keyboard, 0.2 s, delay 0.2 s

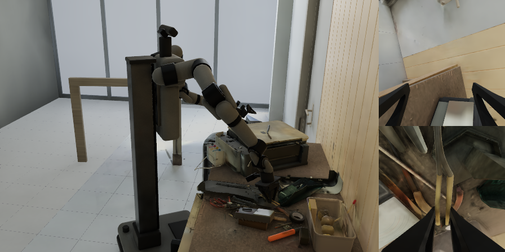R 352 845 1388, 20 97 -11, 74 -7 67, 19. L 398 768 2265, 87 42 26, 48 -82 -30, 88. Base. Camera 906, 0 34 94, 100 0 0

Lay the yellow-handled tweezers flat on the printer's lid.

R> d3 r40 w38 k1 e2 x19
